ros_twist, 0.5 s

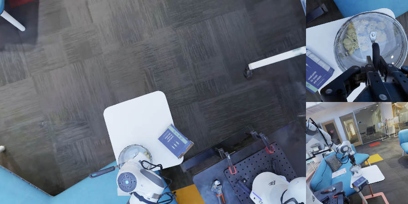R 404 490 161, 0 0 -100, 50 87 0, 13. Camera 555 303 1391, 5 -3 -100, -49 -87 0

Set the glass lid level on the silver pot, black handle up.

twist: {linear: {x: 0.001, y: -0.001, z: -0.001}, angular: {x: 0.00, y: 0.00, z: 0.00}}
gripper: {position: 0.042}
